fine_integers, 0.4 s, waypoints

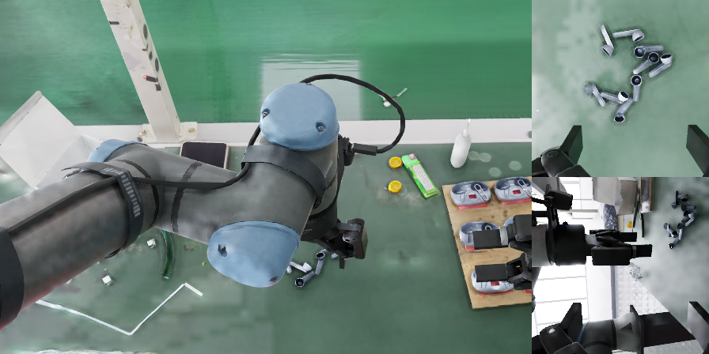R 347 -169 151, 2 98 -20, -1 -20 -98, 88. L 385 31 75, -1 0 -100, -20 -98 0, 88. Camera -1 2 879, 54 10 -84, 5 -100 -9
34653,-16868,15080,-17753,175,-95,8755,38480,3076,7488,31243,-3172,-86,8760

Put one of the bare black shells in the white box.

34657,-16868,15097,-17751,180,-101,8757,37473,4507,4520,29277,-11374,-78,8760
